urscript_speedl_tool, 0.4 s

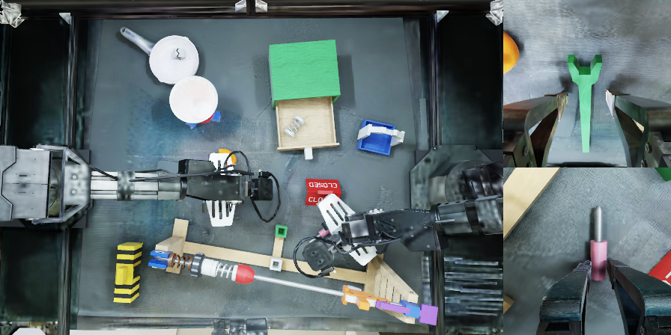R 163 829 -82, -20 97 -14, -58 -1 82, 15. L -121 829 6, -33 94 -1, 4 0 -100, 38. Camera 846, -2 100 7, 100 2 0

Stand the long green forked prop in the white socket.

speedl(in_tool([0.000, 0.000, 0.000, 0.00, 0.00, 0.00]), a=5) # right
rq_move(255) # right
speedl(in_tool([0.000, 0.000, 0.001, 0.01, -0.01, 0.00]), a=5) # left
rq_move(255) # left
